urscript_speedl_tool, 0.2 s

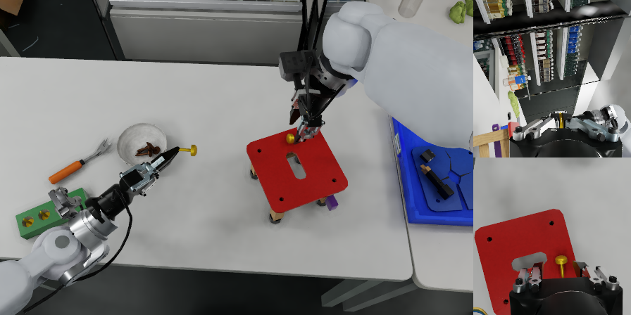R 123 708 422, -15 99 2, -11 -4 99, 47. L -118 661 352, 76 -18 62, -2 -97 -26, 5. Camera 896, 0 89 45, 100 0 0

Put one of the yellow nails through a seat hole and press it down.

speedl(in_tool([0.009, 0.019, 0.003, 0.14, -0.15, -0.29]), a=5) # right
rq_move(136) # right
speedl(in_tool([0.000, 0.000, 0.000, 0.00, 0.00, 0.00]), a=5) # left
rq_move(255) # left
